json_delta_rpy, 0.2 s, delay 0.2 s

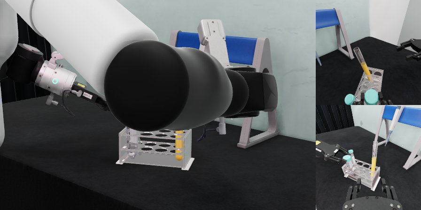R 424 -191 161, 52 80 -31, 84 -55 0, 48. L 420 -21 120, 64 -64 -42, -71 -71 1, 34. Camera -383 -840 410, 72 66 -23, 68 -74 1

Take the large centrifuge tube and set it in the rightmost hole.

{"right": {"position": {"x": 0.3, "y": 9.5, "z": 4.6}, "rotation": {"roll": 1.3, "pitch": -0.8, "yaw": 1.5}}, "left": {"position": {"x": 0.0, "y": 0.1, "z": 19.1}, "grip": 0.33}}
